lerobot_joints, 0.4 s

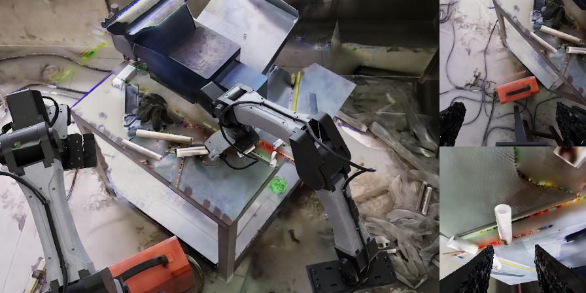R joints 33 125 103 -64 20 -81, 392 -89 59, 22 -25 -94, 91 41 10, 45. L joints 12 76 98 -85 6 11, 269 321 301, 46 0 -89, -1 -100 -1, 94. Camera -249 88 1106, 51 -9 -85, -17 -98 0
{"right_j1.pos": 33.5, "right_j2.pos": 125.3, "right_j3.pos": 102.5, "right_j4.pos": -64.3, "right_j5.pos": 19.5, "right_j6.pos": -81.2, "right_grip.pos": 48, "left_j1.pos": 11.6, "left_j2.pos": 76.0, "left_j3.pos": 97.9, "left_j4.pos": -84.6, "left_j5.pos": 5.6, "left_j6.pos": 10.7, "left_grip.pos": 100}

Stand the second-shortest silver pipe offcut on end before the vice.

{"right_j1.pos": 33.7, "right_j2.pos": 125.5, "right_j3.pos": 102.4, "right_j4.pos": -64.8, "right_j5.pos": 19.9, "right_j6.pos": -81.4, "right_grip.pos": 48, "left_j1.pos": 11.6, "left_j2.pos": 76.0, "left_j3.pos": 97.9, "left_j4.pos": -84.6, "left_j5.pos": 5.6, "left_j6.pos": 10.7, "left_grip.pos": 100}
